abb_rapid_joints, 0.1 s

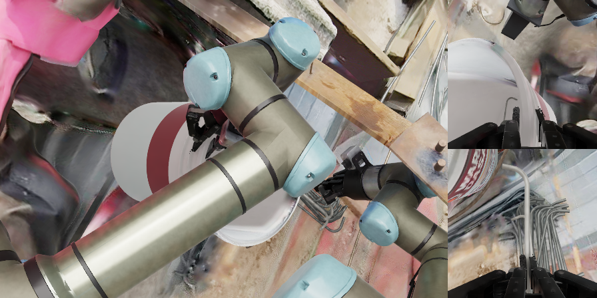R joints 81 -50 96 -124 -58 97, 628 -29 68, -9 56 -82, 93 -24 -26, 6. L joints 67 -80 83 -67 -83 -45, 466 193 380, -37 30 -88, -26 87 41, 21. Camera 189 -23 1242, 32 19 -93, 52 -85 0
T_ROB_R: MoveAbsJ [80.9,-49.9,96.0,-124.1,-57.5,96.8], vmax, fine, tool0;
T_ROB_R: g_MoveTo 5.8;
T_ROB_L: MoveAbsJ [66.7,-79.7,83.2,-66.8,-82.6,-44.8], vmax, fine, tool0;
T_ROB_L: g_MoveTo 21.2;

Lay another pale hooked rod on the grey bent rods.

T_ROB_R: MoveAbsJ [83.6,-48.6,93.9,-124.5,-63.6,96.8], vmax, fine, tool0;
T_ROB_R: g_MoveTo 0.0;
T_ROB_L: g_MoveTo 0.3;
